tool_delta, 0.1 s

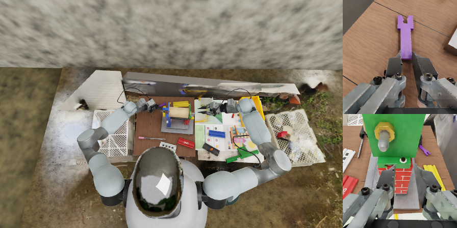R 182 1101 407, -86 50 9, 10 -2 99, 23. L -110 1324 527, 62 71 33, 47 0 -88, 13. Camera 1337, 0 94 33, 100 0 0

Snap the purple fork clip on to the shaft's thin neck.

R500500500500500500501 L528504471498506495487
